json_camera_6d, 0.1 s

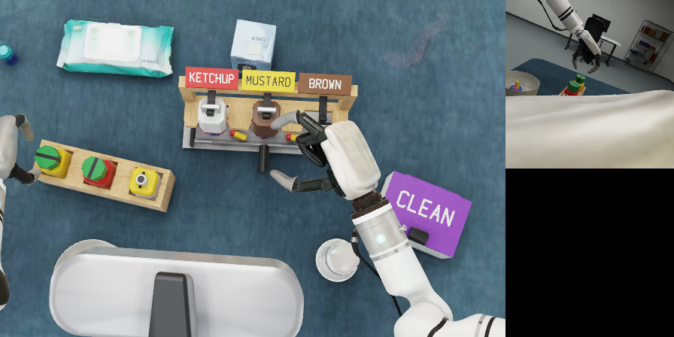R 36 -24 887, -100 -3 8, 1 -98 -20, 59, tips -21 87 129, -33 141 146, -32 81 87, -42 81 67, -56 83 55. L -353 -21 991, 31 14 94, -23 -95 22, 47, tips -3 90 126, 12 135 147, 18 80 84, 35 78 77, 50 82 63. Camera 1124, 0 -18 -98
{"right": {"position": [0.036, -0.024, 0.887], "rotation": [-0.084, 0.197, -0.977, 0.010, -0.980, -0.198], "gripper": 0.059, "thumb": [-0.021, 0.087, 0.129], "index": [-0.033, 0.141, 0.146], "middle": [-0.032, 0.081, 0.087], "ring": [-0.042, 0.081, 0.067], "little": [-0.056, 0.083, 0.055]}, "left": {"position": [-0.353, -0.021, 0.991], "rotation": [-0.921, 0.288, 0.262, -0.235, -0.948, 0.217], "gripper": 0.047, "thumb": [-0.003, 0.090, 0.126], "index": [0.012, 0.135, 0.147], "middle": [0.018, 0.080, 0.084], "ring": [0.035, 0.078, 0.077], "little": [0.050, 0.082, 0.063]}}

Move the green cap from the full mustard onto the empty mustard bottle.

{"right": {"position": [0.036, -0.024, 0.887], "rotation": [-0.085, 0.198, -0.977, 0.010, -0.980, -0.199], "gripper": 0.064, "thumb": [-0.021, 0.088, 0.129], "index": [-0.033, 0.141, 0.146], "middle": [-0.032, 0.081, 0.087], "ring": [-0.042, 0.081, 0.067], "little": [-0.056, 0.083, 0.055]}, "left": {"position": [-0.350, -0.021, 0.992], "rotation": [-0.942, 0.136, 0.308, -0.069, -0.974, 0.216], "gripper": 0.054, "thumb": [-0.003, 0.090, 0.125], "index": [0.012, 0.135, 0.147], "middle": [0.018, 0.080, 0.084], "ring": [0.035, 0.078, 0.077], "little": [0.050, 0.082, 0.063]}}
